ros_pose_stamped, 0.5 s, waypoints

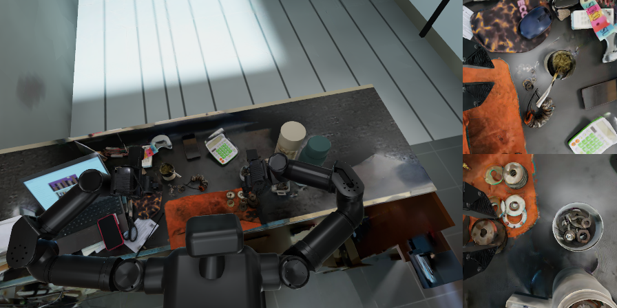R 365 -159 62, 0 0 -100, 8 -100 -1, 37. L 343 237 206, 25 -17 -95, -5 -98 17, 18. Camera -93 -48 1276, 48 -2 -87, -3 -100 0
right_pose: {position: {x: 0.3654, y: -0.1587, z: 0.0618}, orientation: {x: -0.999, y: -0.040, z: 0.001, w: 0.003}}
right_gripper: {position: 0.0367}
left_pose: {position: {x: 0.3428, y: 0.2375, z: 0.2056}, orientation: {x: 0.988, y: -0.012, z: 0.127, w: 0.086}}
left_gripper: {position: 0.0180}

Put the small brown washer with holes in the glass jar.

right_pose: {position: {x: 0.3788, y: -0.1673, z: 0.1140}, orientation: {x: -1.000, y: 0.011, z: -0.017, w: -0.003}}
right_gripper: {position: 0.0258}
left_pose: {position: {x: 0.3428, y: 0.2374, z: 0.2056}, orientation: {x: 0.988, y: -0.012, z: 0.127, w: 0.086}}
left_gripper: {position: 0.0179}
